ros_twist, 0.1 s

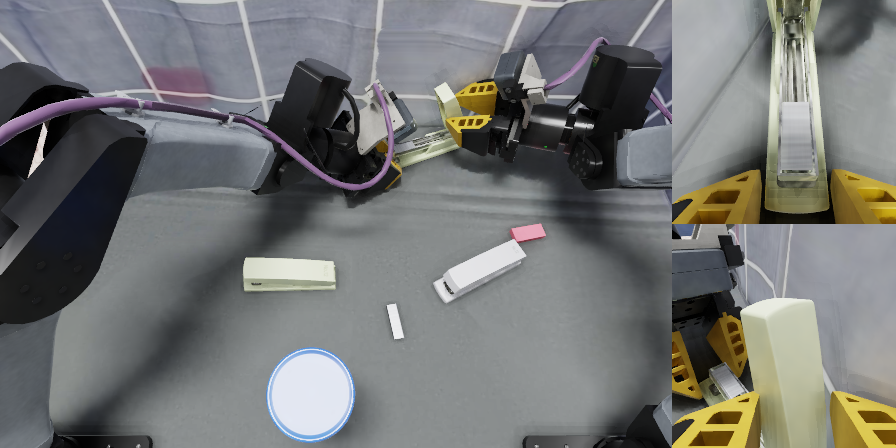R 435 -165 81, 39 90 -21, 92 -37 13, 31. L 402 -75 13, 28 -75 -60, -93 -37 3, 32. Camera 53 2 554, 41 0 -91, 0 -100 0

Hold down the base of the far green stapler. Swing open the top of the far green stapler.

right_twist: {linear: {x: 0.005, y: 0.001, z: 0.001}, angular: {x: -0.03, y: 0.00, z: -0.02}}
right_gripper: {position: 0.042}
left_twist: {linear: {x: -0.003, y: 0.001, z: 0.002}, angular: {x: 0.00, y: 0.00, z: 0.00}}
left_gripper: {position: 0.047}
